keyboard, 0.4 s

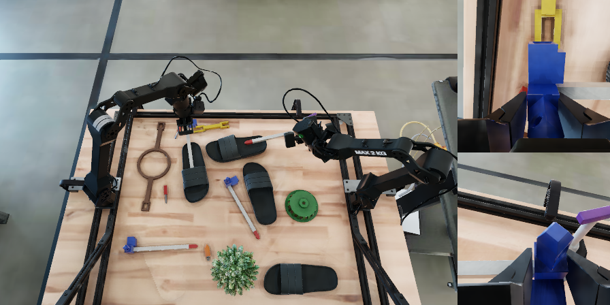R 285 953 551, -6 62 78, 97 -13 18, 22. L -168 977 595, -2 100 7, 17 7 -98, 22. Camera 1054, 0 90 43, 100 0 0

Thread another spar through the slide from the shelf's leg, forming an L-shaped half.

R> x22 L> d7 f6 s53 k1 x22
